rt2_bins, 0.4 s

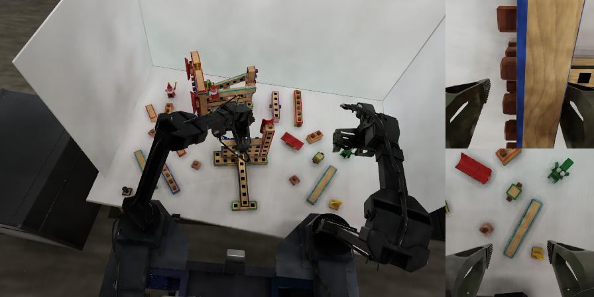R 258 -346 241, 19 0 -98, -12 -99 -3, 66. L 360 -7 67, 0 0 -100, -99 -12 0, 66. Camera -197 31 996, 50 3 -87, 7 -100 1

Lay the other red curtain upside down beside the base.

0 145 134 120 130 127 152 1 129 127 146 126 125 127 3
